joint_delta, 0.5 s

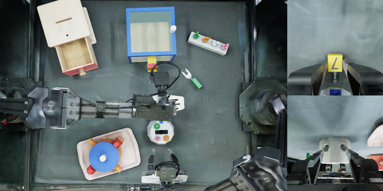R joints 40 41 -14 -37 97 138, -166 -73 51, 77 3 -64, -2 100 2, 50. L joints -1 45 -28 10 75 -100, 13 -64 19, 17 3 -98, 9 -100 -2, 25. Camera 0 -2 870, 5 0 -100, 1 -100 0

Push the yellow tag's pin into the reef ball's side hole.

R500500500500500500501 L496490498500496505475
